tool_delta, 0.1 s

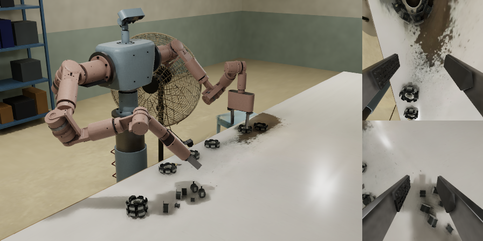R 58 716 1455, 64 73 22, 34 -1 -94, 47. L 324 768 2047, 0 100 0, 80 0 -60, 82. Camera 851, 0 34 94, 100 0 0

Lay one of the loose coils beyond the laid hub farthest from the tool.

R489500510501500499492 L500500500500500500501
